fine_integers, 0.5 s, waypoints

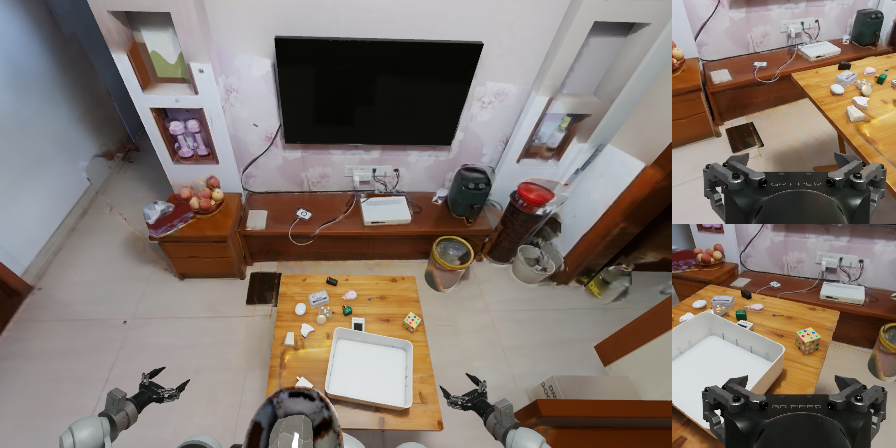R 309 -451 240, 75 33 -57, 41 -91 0, 102. L 294 468 235, 75 -31 -58, -36 -93 3, 102. Camera -66 -45 1394, 68 0 -74, 3 -100 2
30915,-45142,23976,-25676,-5466,-13473,10180,29444,46769,23520,25927,-4695,13268,10180

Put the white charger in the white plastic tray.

30915,-45142,23976,-25676,-5466,-13473,10180,30317,42202,22278,25383,-6977,12679,7952
